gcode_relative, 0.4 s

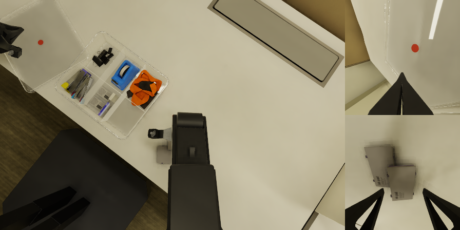R 467 -251 36, -11 -8 -99, 81 57 -14, 84. L 431 413 52, 70 1 -71, -71 1 -70, 0. Camera 432 -232 832, 10 7 -99, 60 -80 0

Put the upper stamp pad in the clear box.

T1 G91 G1 X-0.1 Y-0.1 Z-4.0 A0.0 B0.0 C0.0 S85.2
T2 G91 G1 X0.6 Y0.7 Z-0.5 A0.2 B0.2 C0.0 S0.0
